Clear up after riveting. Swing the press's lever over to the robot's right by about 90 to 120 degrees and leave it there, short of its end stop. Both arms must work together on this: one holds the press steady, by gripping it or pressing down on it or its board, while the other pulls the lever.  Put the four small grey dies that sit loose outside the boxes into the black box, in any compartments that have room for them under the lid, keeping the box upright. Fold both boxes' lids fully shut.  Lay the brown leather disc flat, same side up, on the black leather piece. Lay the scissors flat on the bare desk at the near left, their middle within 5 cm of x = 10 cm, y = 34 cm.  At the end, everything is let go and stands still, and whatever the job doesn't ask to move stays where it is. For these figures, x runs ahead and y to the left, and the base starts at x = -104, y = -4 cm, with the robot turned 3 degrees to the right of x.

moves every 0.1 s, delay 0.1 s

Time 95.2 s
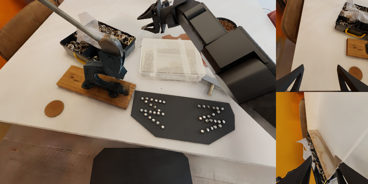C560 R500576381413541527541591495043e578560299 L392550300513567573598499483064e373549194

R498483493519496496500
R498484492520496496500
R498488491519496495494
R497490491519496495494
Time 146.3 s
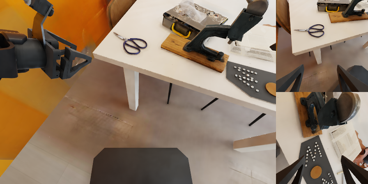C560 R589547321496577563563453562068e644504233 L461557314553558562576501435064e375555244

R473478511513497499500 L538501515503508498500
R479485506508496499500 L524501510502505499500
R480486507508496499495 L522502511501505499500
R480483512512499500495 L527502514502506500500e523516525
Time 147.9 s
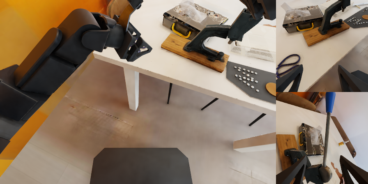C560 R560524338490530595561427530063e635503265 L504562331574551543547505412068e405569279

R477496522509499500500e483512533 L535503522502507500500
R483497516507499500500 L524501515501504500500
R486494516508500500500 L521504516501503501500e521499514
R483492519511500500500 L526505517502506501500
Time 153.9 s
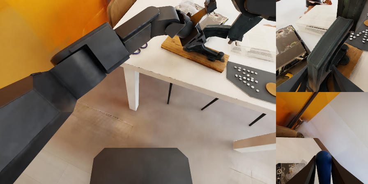C560 R538512370487490599564423500027e613512294 L561575356586548519515513402043e455554306

R502498500500500500495
R501497500500500500495
R504493498502500503508
R508488496504500505500
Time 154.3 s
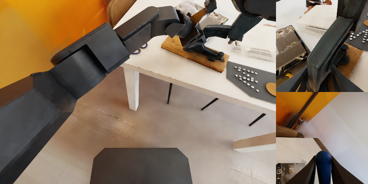C560 R538512370487490599564423500027e614512294 L561575356586548519515513402043e455554306

R512481492505500509500
R519474490507501511500 Le497494503
R524470486509501513500 Le497493503
R527469484510501515500
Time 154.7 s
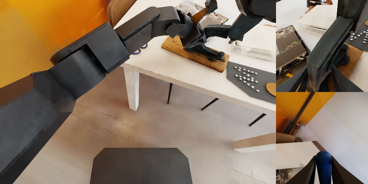C560 R542507368489481598572431495027e616514292 L562575356586548520516513402043e455554306

R521477488507501511500
R522479487507501511500 L498500500
R527477484509500514500 L498500500
R523479486507500510500 L498500501
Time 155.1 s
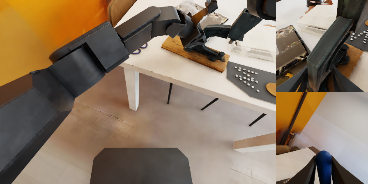C560 R550499363493468595583446488027e619517289 L562575356586548520516513402043e455553307

R524483485506501510500 L498500501
R528481482508501514500e512514486
R524484485507501511500e511512487
R526486484507501511500 Le497493503
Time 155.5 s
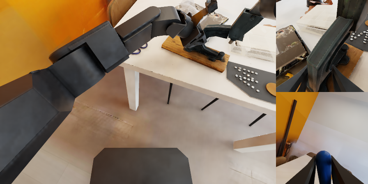C560 R558492358499458591590461483027e623521284 L562575356586548520516513402043e455553307

R530488482508500513500 Le497492503
R526489484506501510500
R525491484506501510500
R529491480508500513500
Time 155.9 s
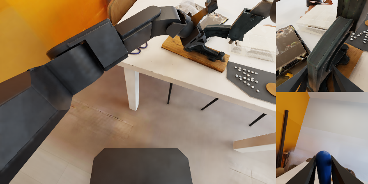C560 R567488352506450586595477480027e626525280 L562575356586548520515513402043e454551308

R526494483506501511500
R526496483506501510500e508516484
R529498481508500513500
R526499483505500511500
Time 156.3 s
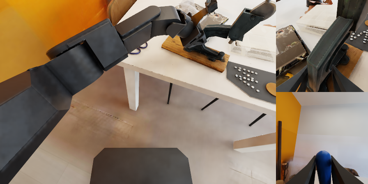C560 R577486346515442580598495479027e629530275 L562575356586548520515513402043e454551308

R524501484505500510500
R529502480508500513500 Le497494502
R523503484505500510500 Le497494503
R522506484505500510500
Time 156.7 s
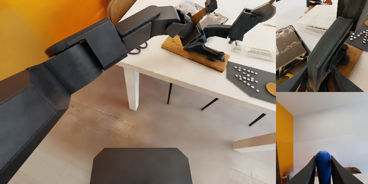C560 R587486340525438574597514479027e630539269 L562575356586548519515513402043e454550308

R527507481507500513500e497535481
R522507485505500510500e496532484
R520509485506499512500
R523512483507499514500
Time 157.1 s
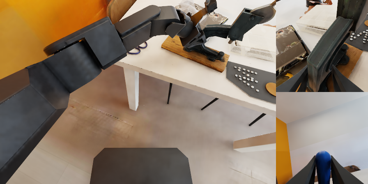C560 R597488334534435568594529480027e630551262 L561575356586548519515513402043e454549308

R520510485506500511500
R517512486506499510500
R522515483509499513500
R517514486506499511500
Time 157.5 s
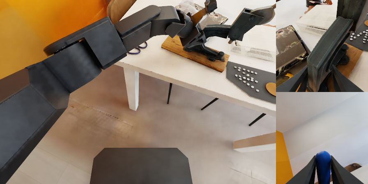C560 R606493329545435561588545484027e626562257 L561575356586548519515513402043e454549308

R515515487506499511500 Le499495502
R518518485508498513500 Le499494502
R516518487506499511500
R511516490505499509500e478526490
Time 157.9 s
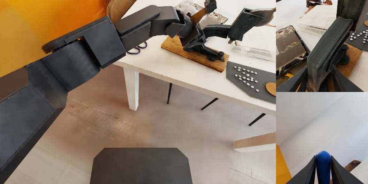C560 R615500323555438555579561489027e619576251 L561575356586547520515513402043e453548309

R510516490506498510500e475527491
R512518490506499511500
R508513493504499507500
R503506497502499503523
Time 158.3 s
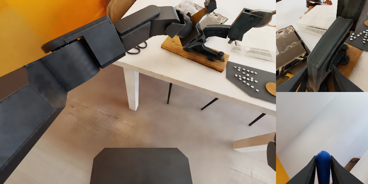C560 R620506320562441551571570495027e611585247 L561575356586547520515513402043e453548309

R499502499501499501523
R498499500500499501514
R498499500
R497498500
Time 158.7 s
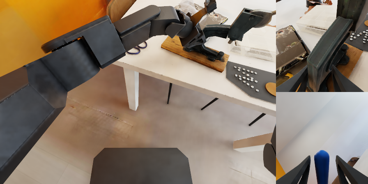C560 R620507319564442550570572495049e609586246 L561575356586547520515513402043e453548309

R496497500
R497497500
R487506492 L501499500500500500528
R477515484 L501499500500500500528
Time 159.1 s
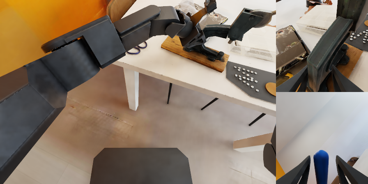C560 R620508319564442550569572495049e609587245 L561575356586548520515513402047e453548309

R471521482 L501500499500501499519
R473517485 L489493495
R477512485 L476486493
R483508489e486511488 L476484493
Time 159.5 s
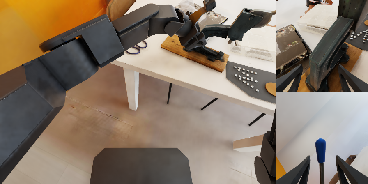C560 R612515313564442550569572495049e604592239 L558574356585549520515512402069e451547309

R486507492e486510490 L478482492
R489505493 L482482487
R490503493 L483481487
R492501496 L489489493
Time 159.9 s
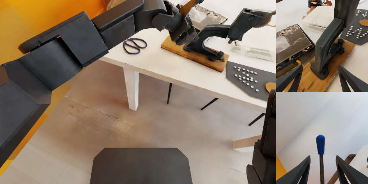C560 R609519310564443551569572494049e599595235 L549568354585548520516512402069e441547308

R493499497 L492491493
R494499497 L492491491
R494499497 L489490493
R494500498 L490492495
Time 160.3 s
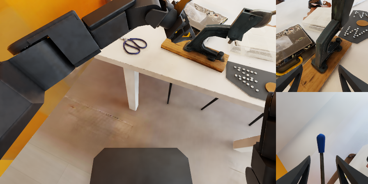C560 R608520309564443551569572495049e599596234 L544565353585548520515513402069e436547307

R494498498e493504500 L496494495
R495498498e493504500 L498494495
R497499498 L497494495
R498497498 L494493495
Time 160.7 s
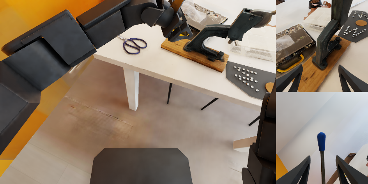C560 R607520309564443551569572495049e597597233 L542563352585548520515512402069e433546307

R498497498 L494493496
R498497498 L496493496
R499497498 L498494496
R499497498 L499495496
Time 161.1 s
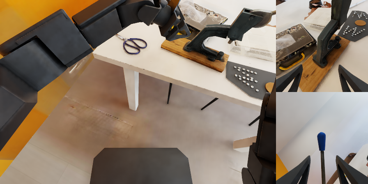C560 R607520309564443552569572495049e597597233 L540562352585548520516512402069e432546306

R499497498 L499496496
R499497498 L500496496
R499498498 L500496497
R499498498 L501497497
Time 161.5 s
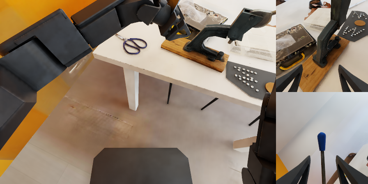C560 R606520309564442551569572495049e597597233 L540562352585548520515513402069e431546306

R499498498 L500497497
R499498499 L500497497
R499498498 L500497497
R499498498 L500497497
R499498499 L500497497
R499498499 L500499497
R499498498 L501500498
R499498498
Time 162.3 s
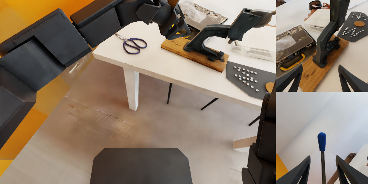C560 R606520309563442551569572495049e597597233 L540561351586547520515513402069e431546306

R499498499
R499498499
R499498498
R499498499
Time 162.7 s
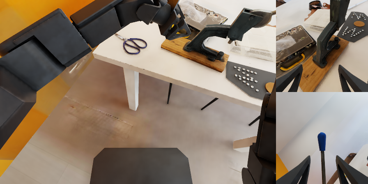C560 R606520309563442551569572495049e597597233 L540561351586547520515513402069e431546306

R499498499
R499498499
R499498498
R499498499
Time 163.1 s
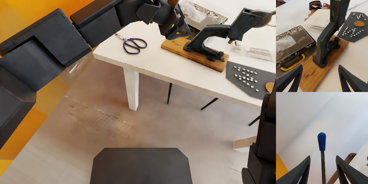C560 R606520309563442551569572495049e597597233 L540561351586547520515513402069e431546306

R499498499
R499498499
R499498499
R499498499
